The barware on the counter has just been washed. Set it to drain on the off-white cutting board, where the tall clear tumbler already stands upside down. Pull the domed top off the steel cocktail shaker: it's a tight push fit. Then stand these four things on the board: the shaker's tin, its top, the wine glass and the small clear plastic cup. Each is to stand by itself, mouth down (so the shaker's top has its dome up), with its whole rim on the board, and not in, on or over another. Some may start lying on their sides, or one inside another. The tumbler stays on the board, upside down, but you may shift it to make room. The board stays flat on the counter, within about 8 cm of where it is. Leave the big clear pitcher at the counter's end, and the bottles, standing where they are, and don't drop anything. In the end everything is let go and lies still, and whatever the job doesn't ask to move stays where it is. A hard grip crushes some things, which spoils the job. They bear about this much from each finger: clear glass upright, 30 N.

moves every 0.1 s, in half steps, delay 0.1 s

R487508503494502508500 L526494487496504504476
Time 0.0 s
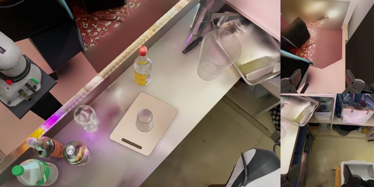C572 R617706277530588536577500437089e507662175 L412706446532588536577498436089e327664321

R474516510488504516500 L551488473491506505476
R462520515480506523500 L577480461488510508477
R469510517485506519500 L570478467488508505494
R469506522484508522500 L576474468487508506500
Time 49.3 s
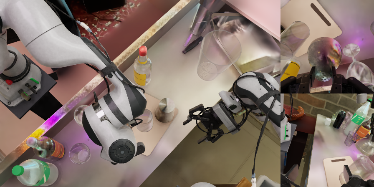C572 R549761293425545452436463567090e602656232 L481757306488590541407505463036e415651361

R504464441523470511500 L543592488501542507490
R505464439525468513500e555548411 L533566486498530507490
R504464438525468513500e554554410 L524538482497520505490
R502464442523470511500 L520516480497512503490
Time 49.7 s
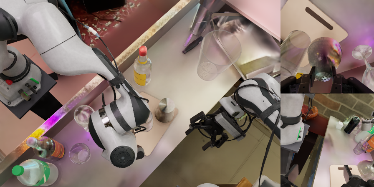C572 R552757284433550446426457552090e607659221 L485769308492589544403503478036e421656360

R495472459516480512500 L520502480499510501490
R497476463515482511500e546562440 L520500480499508501490
R498482464514482509500e547566448 L518500481499508501490
R495480464512482508500 L517502483497506500490
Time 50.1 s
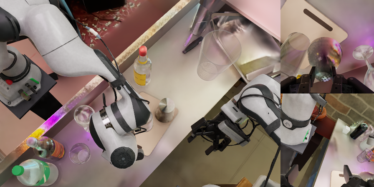C572 R554754279438554443422452540090e612664212 L485770307493589544402502480036e421657360

R491478468509486508500 L513504488
R492480470507488507500e544576456 L509506492
R495482470505488506500e543580462 L504506496
R493482471505488506500 L501506499
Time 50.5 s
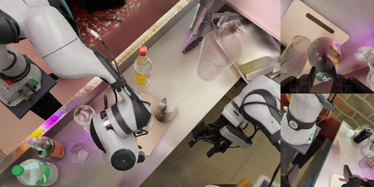C572 R555752276441556442420449532090e616671207 L487770305494590544402502483036e422657358

R490482474507490507500
R490484477505492506500e532570469
R491488478501494504500e523554477
R490490482
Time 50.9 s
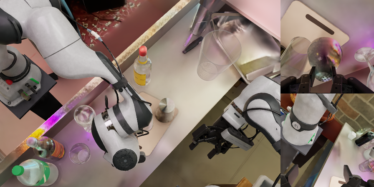C572 R555751274443558442419447527090e620678203 L487771305494590544402501482036e423658358

R490492485
R491494484
R492494485
R494496487
